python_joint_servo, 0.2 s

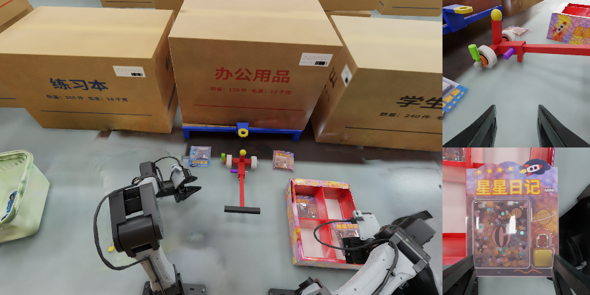R joints -56 60 52 -64 -8 -58, 137 -362 150, 28 -17 -94, 3 -98 19, 80. L joints 21 106 55 -23 69 74, 362 169 94, 42 -84 -35, -89 -45 0, 44. Camera -57 55 863, 62 2 -79, 5 -100 1
right.servo_j([-0.970, 1.046, 0.904, -1.122, -0.135, -1.007])
right.gripper.move(0.080)
left.servo_j([0.364, 1.854, 0.954, -0.408, 1.201, 1.286])
left.gripper.move(0.044)

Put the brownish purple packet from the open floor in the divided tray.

right.servo_j([-1.007, 1.051, 0.898, -1.089, -0.143, -1.017])
right.gripper.move(0.039)
left.gripper.move(0.045)
